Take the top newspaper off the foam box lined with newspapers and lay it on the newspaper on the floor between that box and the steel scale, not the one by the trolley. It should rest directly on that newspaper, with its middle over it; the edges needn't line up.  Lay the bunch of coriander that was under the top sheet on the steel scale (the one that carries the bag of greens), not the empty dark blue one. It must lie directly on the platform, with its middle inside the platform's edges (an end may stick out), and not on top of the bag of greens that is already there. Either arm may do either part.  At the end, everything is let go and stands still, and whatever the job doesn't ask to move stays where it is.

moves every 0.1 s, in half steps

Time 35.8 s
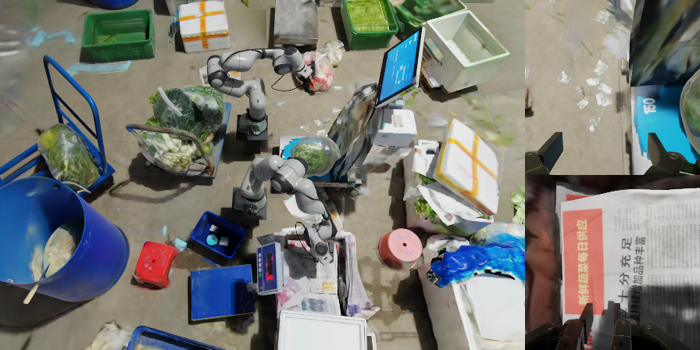C563 R587999389505598519493519402026e538880448 L584941638544590501495504400088e435889625

R482486561498504507500
R485484545498506507500
R486484536497506505500
R489484531497504505500
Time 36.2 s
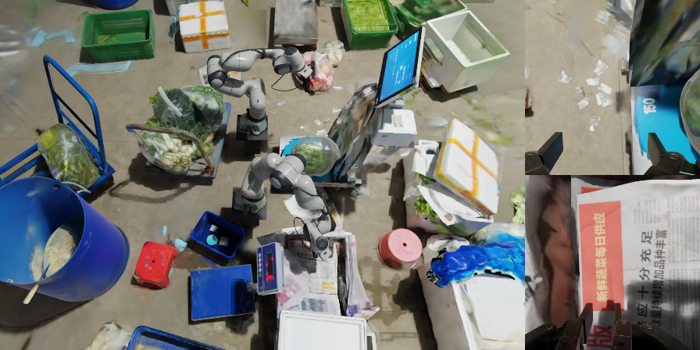C563 R586999395503598519492519402026e537878450 L584941638544590501495504400088e435889625

R488484529
R490484528
R490486528
R490486528
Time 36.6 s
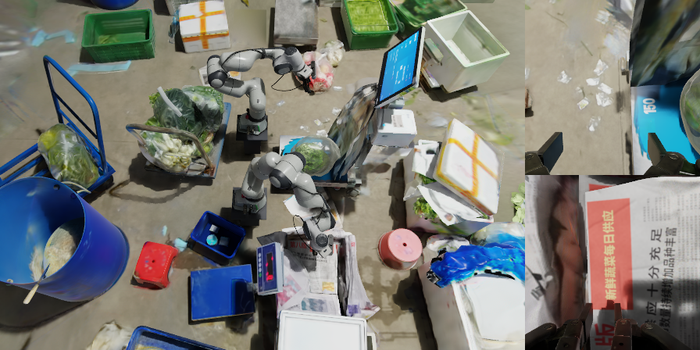C563 R586999398503598518492518402026e536877452 L584941638544590501495504400088e435889625

R491486524497504503500
R491486518499504503500
R492486513
R492486509
